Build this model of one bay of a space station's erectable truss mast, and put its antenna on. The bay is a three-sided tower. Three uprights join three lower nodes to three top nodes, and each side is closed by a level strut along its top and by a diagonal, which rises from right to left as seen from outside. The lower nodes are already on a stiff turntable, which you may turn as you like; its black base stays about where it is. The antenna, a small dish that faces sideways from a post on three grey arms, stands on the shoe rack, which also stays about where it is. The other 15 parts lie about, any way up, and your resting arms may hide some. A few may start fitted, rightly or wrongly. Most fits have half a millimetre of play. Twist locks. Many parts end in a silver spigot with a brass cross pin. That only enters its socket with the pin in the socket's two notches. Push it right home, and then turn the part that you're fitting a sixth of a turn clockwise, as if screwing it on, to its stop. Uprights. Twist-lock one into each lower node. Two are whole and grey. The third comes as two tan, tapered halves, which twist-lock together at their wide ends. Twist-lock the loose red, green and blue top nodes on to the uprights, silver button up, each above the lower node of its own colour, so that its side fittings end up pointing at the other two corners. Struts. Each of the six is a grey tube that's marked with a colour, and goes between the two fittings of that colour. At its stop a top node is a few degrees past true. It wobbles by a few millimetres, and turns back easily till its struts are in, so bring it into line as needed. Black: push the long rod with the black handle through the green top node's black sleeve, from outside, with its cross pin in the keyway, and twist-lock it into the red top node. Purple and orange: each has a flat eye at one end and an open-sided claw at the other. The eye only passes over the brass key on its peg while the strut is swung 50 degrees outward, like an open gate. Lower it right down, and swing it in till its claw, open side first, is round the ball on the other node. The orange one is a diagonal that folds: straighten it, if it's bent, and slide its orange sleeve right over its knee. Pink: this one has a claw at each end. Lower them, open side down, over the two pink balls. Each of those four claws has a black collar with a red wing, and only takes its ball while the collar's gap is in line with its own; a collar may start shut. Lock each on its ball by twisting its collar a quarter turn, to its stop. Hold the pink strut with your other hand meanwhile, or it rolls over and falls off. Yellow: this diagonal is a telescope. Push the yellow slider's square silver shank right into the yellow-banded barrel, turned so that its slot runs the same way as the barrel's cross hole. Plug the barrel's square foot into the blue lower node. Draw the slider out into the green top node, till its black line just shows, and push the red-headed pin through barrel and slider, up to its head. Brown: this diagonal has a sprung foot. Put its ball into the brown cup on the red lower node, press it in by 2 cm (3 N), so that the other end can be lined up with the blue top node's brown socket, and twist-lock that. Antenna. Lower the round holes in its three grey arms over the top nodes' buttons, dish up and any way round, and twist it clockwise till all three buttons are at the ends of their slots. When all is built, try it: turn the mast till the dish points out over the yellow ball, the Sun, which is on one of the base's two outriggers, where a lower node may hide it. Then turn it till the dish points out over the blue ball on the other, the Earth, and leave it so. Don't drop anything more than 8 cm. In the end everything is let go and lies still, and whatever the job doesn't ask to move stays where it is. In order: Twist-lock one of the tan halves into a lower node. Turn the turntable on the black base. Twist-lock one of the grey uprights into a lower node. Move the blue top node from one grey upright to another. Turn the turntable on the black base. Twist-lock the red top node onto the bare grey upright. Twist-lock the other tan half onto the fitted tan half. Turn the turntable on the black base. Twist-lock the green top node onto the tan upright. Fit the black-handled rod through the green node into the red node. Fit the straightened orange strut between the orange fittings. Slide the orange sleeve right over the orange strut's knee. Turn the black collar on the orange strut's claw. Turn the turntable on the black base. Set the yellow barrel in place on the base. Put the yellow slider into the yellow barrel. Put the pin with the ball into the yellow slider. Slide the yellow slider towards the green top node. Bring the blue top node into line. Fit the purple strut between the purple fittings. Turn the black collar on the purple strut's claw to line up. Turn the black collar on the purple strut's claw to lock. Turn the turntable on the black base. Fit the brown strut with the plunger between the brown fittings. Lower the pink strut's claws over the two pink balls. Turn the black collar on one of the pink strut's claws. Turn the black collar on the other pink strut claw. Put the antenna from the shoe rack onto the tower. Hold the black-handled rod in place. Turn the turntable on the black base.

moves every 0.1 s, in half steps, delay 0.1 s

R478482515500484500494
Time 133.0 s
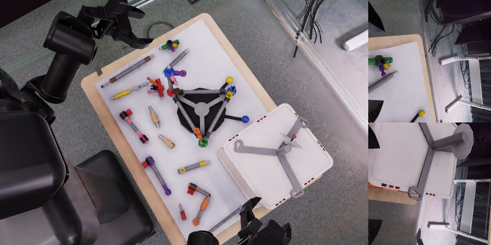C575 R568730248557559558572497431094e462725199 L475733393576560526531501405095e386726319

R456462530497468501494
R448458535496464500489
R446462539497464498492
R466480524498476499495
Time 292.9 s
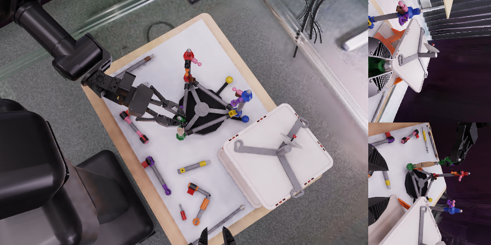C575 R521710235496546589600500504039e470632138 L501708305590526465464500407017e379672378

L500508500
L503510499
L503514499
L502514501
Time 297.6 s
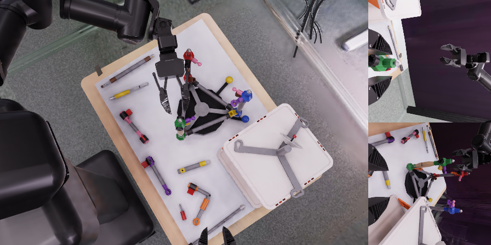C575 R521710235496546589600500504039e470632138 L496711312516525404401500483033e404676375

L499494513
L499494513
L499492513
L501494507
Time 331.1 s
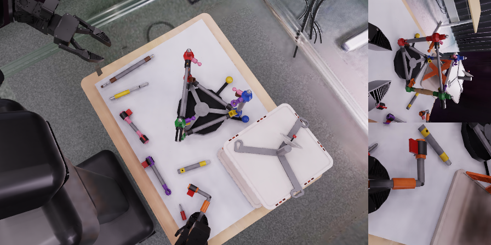C575 R515765240526577558589504454013e491654146 L444710359584545469466500406046e335629353

R478448527521494512490 L528508454496508482490
R483444527519494511490 L526510453495508481492
R476446530518494512490 L525510459495508481486
R473442536520496513490 L526512457495508481488
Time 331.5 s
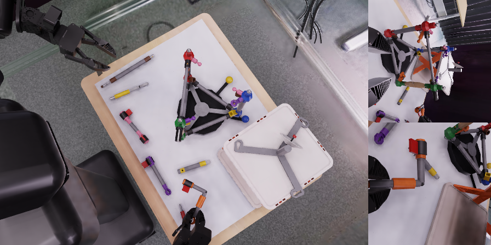C575 R510756244518571568590517459013e489650145 L449711350586534463460502408036e337635358

R471442536521496512490 L528512454495508481492
R466446536519494511490 L527510456497508480487
R461450538518494512490 L526510457497510480489
R460452539518496512490 L526512457495510481492
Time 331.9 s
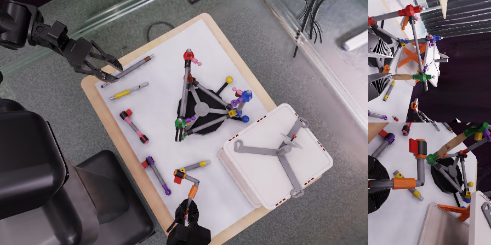C575 R504744252509562578589530466013e488646144 L455713340588520456454506411022e342646364

R475468525512498507490 L516510475497504489500
R471472527510496506490 L517510473497504489491
R462466536515496511490 L524508465498508483491
R451458546518496512490 L528512454496510482494
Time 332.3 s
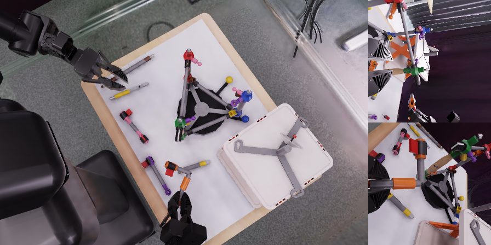C575 R497737258503555584588539472013e488646144 L459714333587509451451510413012e348655369

R469476526510498506490 L516510475497504489500
R469478531510496508490 L515510474497506489493
R461476542513496510490 L522512464497508485493
R453468552517494510490 L528512454496510482500
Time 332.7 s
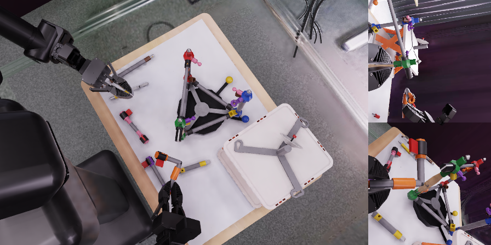C575 R490731266498547588586547478013e489649144 L464715325585498447447514416001e356665372

R471480532510498506490 L517510473497504489500
R475486536510498508490 L516510475498504487500
R469484551515496511490 L522510464498508483500
R470484559516496511490 L528510458498510483500
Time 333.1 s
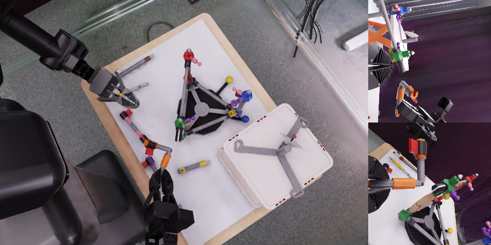C575 R483727275492538592583553485013e492656147 L468716318581488442445518419000e365675373

R483492539510498508490 L520508477500504488500
R499498531507498504490 L515508481499502490500e520536488
R509502533507498504490 L514508478499504490500e519538486
R509504533507498504490 L513506480498504492500
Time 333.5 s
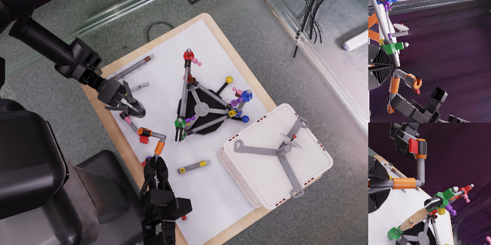C575 R480725284488530595580559491013e495666151 L472717311576479439443522421000e372684372

R508504527507500504490 L512506486499502493500
R506502522 L509506489498502495500
R506502517503500502490 L508504490498502495500
R507502513 L507504492
